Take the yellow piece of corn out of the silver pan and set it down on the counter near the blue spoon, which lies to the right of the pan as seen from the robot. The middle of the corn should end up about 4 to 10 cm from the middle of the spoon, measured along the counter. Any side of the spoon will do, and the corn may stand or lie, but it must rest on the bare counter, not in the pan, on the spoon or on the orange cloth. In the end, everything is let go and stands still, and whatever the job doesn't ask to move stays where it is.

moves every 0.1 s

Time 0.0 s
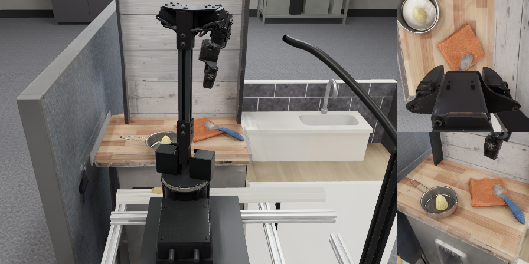C529 R503590479480597515497515401056

R491505493499500498500
R484510487497500495500
R472518478496500493493
R461522474496498492493
R457528470495496491491
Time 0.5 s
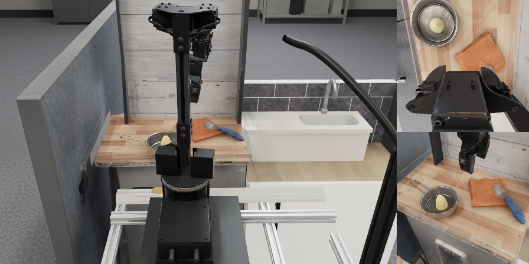C529 R492599470489599507495506400049

R458531471496496491495
R463532475496496492500
R468532479496496493500
R479528487497497496500
R487525492499497498500
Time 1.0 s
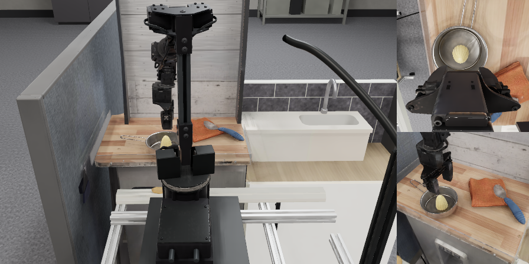C529 R479611460499600502498502400046

R495516496
R498506498
hold
hold
hold
hold
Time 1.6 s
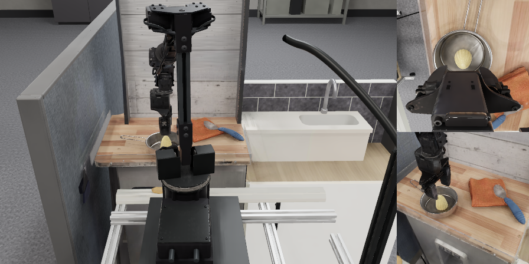C529 R477615459500600501499501400046

hold
hold
hold
hold
R499511499
R498521499
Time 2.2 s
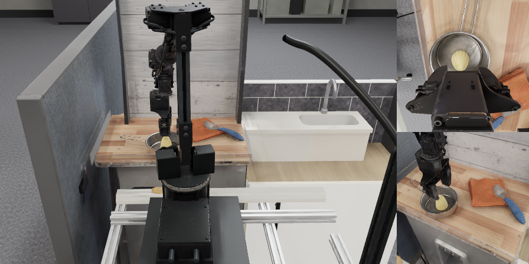C529 R477617460500600503499503400046

R499525497
R499524497
R499519498
R500515498
R500508498498500500494
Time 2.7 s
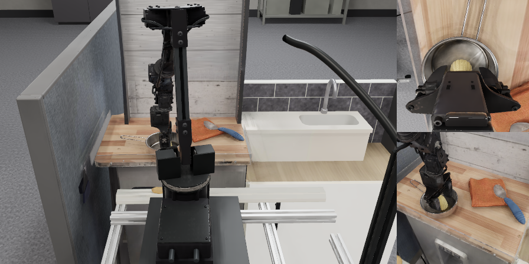C529 R477627460501600502500502400045

R500503498499501500494
R500501499499501500488
R499500499500500500488
R499500499500500501488
R499499499500500501488
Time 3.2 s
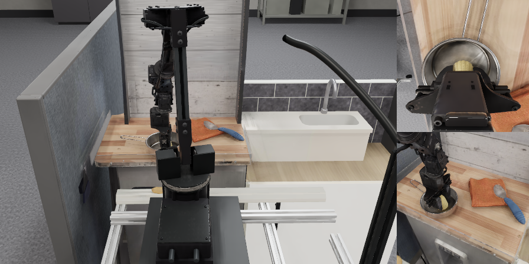C529 R477627459501600502499502400029

R500500500500500500488
R500500500500500500488
R500499500500500500494
R500499500500500500494
R500500500500500500494
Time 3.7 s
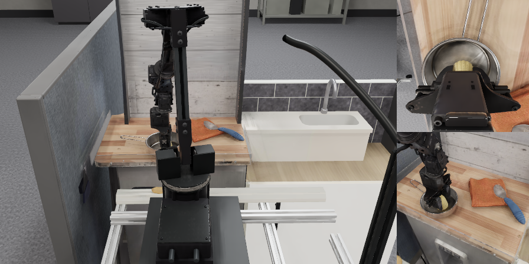C529 R477627459501600502499502400029

R500501499499500500504
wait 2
R500487500
R500474500
R504466501
R506461505
R505475505
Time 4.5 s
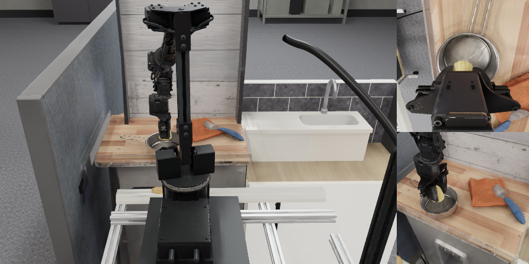C529 R477616458501600499500499400029

R503490505
R503497503
R503498502
R503498502
R503498502
R502499501
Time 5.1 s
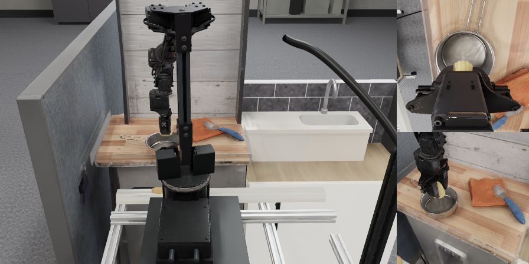C529 R477615458500600500500500400029

hold
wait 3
R513498502
R526497503
R542497506
R552497507
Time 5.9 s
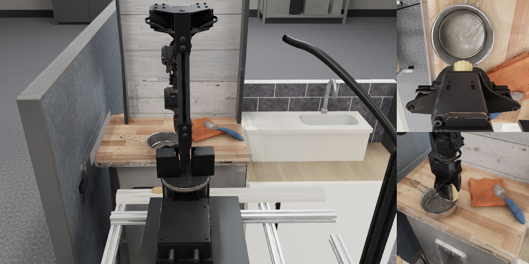C529 R488614460500600500503500400029

R556504507501504500500
R553511506500505500500
R542521504500504500500
R532528504
R517529502
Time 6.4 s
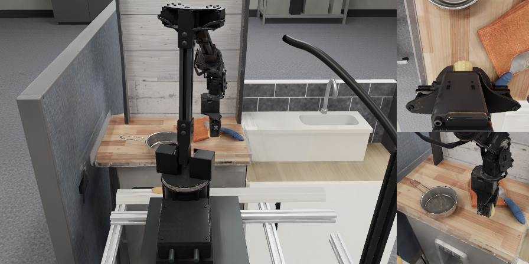C529 R508621463500600501501501400029

R508528501
R502521500
R500516499
R500509499
R499505498
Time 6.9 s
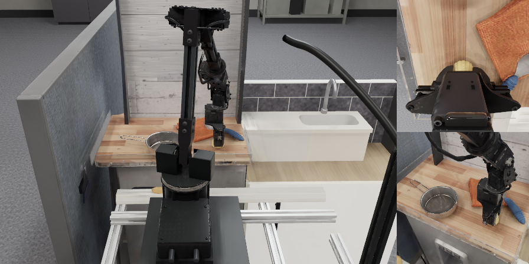C529 R510627464501600502501502400029

R499503499
R499503499
R499503499
R499503499
R499502499
hold
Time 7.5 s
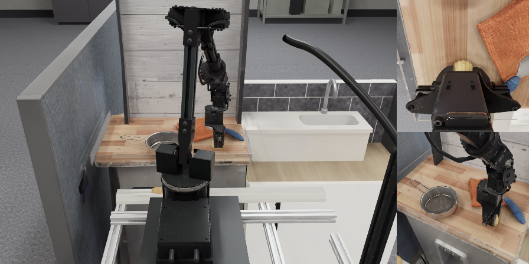C529 R510628464501600502501502400029

hold
hold
R500501500500500500517
R500500500500500500517
R500500499500500500512
hold
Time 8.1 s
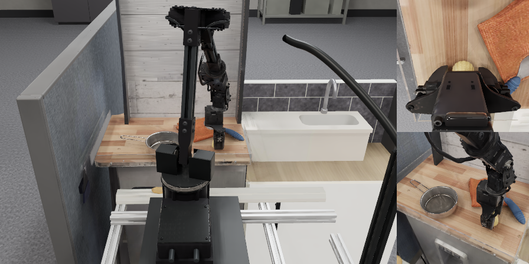C529 R510628463501600502501502400045

hold
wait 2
R500489501
R500478501
R500465500499500500506
R500454501501500500506
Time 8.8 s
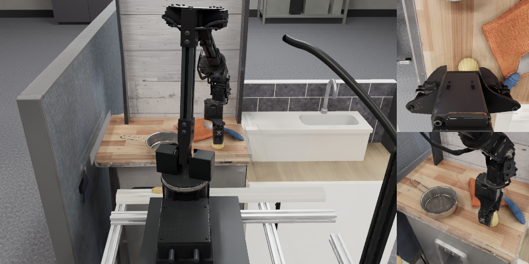C529 R510621462499600499501499400048

R501457504502500499509
R501464503502501499506
R501480502
R501491501
R500497500
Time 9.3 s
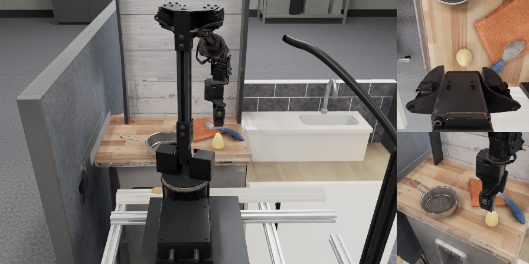C529 R510610463500600501501501400055

R500497500
R500497500
R501497499
R500498500
R500498500
hold
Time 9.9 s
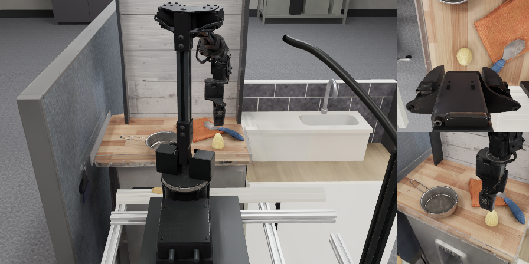C529 R510610463500600501500501400055

hold
hold
hold
hold
hold
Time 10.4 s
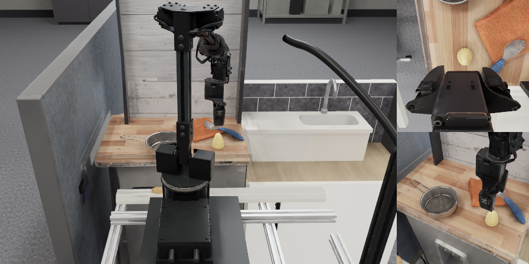C529 R510609463500600501500501400055

hold
hold
hold
hold
hold
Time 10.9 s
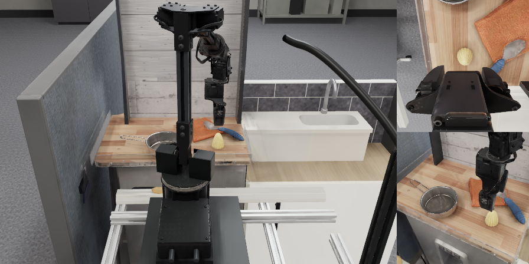C529 R510609463500600501500501400055

hold
hold
hold
hold
hold
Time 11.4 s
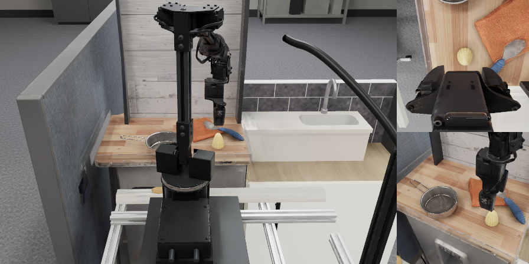C529 R510609463500600501500501400055

done
